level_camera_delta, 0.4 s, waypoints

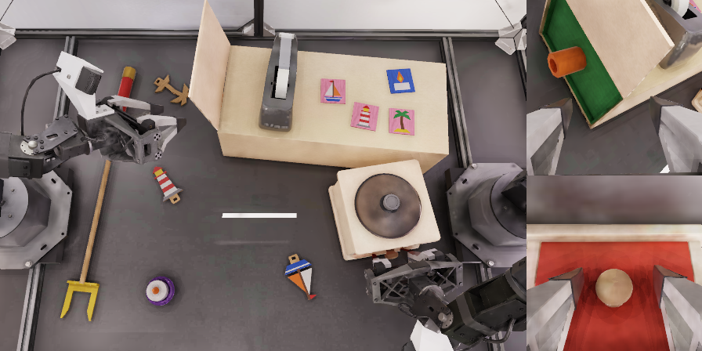R 238 732 80, -10 85 52, -98 -1 -18, 48. L -147 593 287, 68 51 52, 73 -40 -55, 55. Camera 795, 1 95 30, 100 -1 0

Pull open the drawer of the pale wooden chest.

R501503501501500499462 L499538542516551508501
